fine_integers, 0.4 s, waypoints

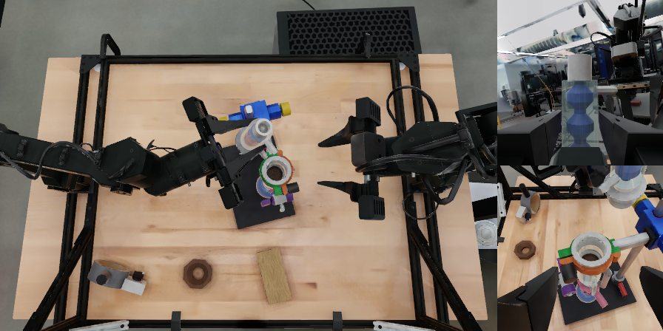R -37 -126 397, 5 78 -63, 100 -3 4, 58. L 0 -13 439, 33 -91 24, -91 -38 -19, 36. Camera -160 -3 949, 21 1 -98, 0 -100 -1
-3738,-12575,39696,-17147,-16924,-8557,5782,-39,-1261,43912,11877,-10207,17488,3587

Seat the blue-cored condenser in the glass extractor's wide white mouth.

-3739,-12567,39697,-17147,-16924,-8558,5846,-1445,-2914,43796,11470,-9530,16789,31
